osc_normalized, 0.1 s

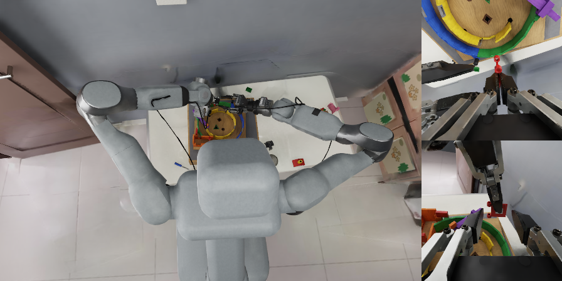R 483 -27 292, 39 84 -37, 92 -31 24, 46. L 503 4 272, 39 -27 -88, 36 92 -12, 2. Camera -43 50 1316, 31 -1 -95, -5 -100 0

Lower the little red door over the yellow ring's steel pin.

[-0.009, -0.031, -0.031, -0.011, 0.032, 0.020, 0.07, 0.017, -0.029, -0.029, 0.024, 0.007, -0.009, 1.00]
